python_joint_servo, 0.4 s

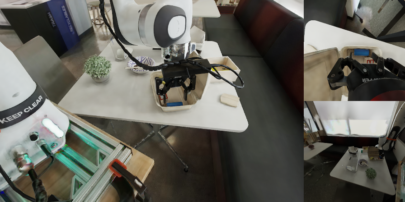R joints -25 25 -10 -145 -26 167 -47, 349 -256 45, -12 -14 -98, -62 78 -4, 77. Camera -40 -398 442, 60 38 -70, 51 -86 -2
arm.servo_j([-0.429, 0.436, -0.173, -2.522, -0.453, 2.906, -0.827])
arm.gripper.move(0.077)

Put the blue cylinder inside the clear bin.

arm.servo_j([-0.387, 0.502, -0.229, -2.511, -0.508, 2.991, -0.776])
arm.gripper.move(0.076)
